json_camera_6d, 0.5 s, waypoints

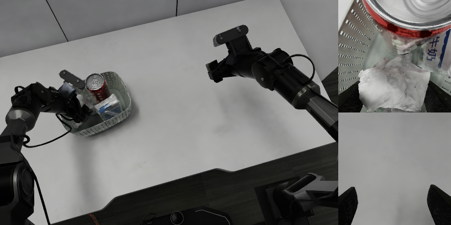R 142 -138 806, -30 -23 93, 87 -46 17, 73. L -267 -19 909, 23 6 97, 77 60 -22, 63. Camera 933, 0 -34 -94
{"right": {"position": [0.142, -0.138, 0.806], "rotation": [-0.387, -0.859, -0.336, 0.873, -0.458, 0.166], "gripper": 0.073}, "left": {"position": [-0.267, -0.019, 0.909], "rotation": [0.594, -0.800, -0.089, 0.771, 0.597, -0.221], "gripper": 0.063}}

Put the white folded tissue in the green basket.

{"right": {"position": [0.142, -0.138, 0.806], "rotation": [-0.387, -0.858, -0.336, 0.873, -0.459, 0.166], "gripper": 0.073}, "left": {"position": [-0.268, -0.017, 0.915], "rotation": [0.593, -0.801, -0.089, 0.774, 0.596, -0.213], "gripper": 0.057}}
